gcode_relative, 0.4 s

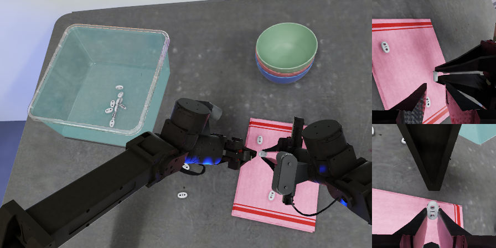R 317 -48 112, 45 64 -63, 87 -14 48, 11. L 310 -8 135, 22 -75 -63, -45 -65 62, 19. Camera 2 -7 844, 47 17 -87, 7 -99 -15

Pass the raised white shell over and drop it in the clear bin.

T1 G91 G1 X-0.5 Y-0.7 Z-1.1 A-0.2 B0.2 C0.0 S0.0
T2 G91 G1 X3.8 Y-14.3 Z-12.6 A0.0 B0.0 C0.0 S19.0
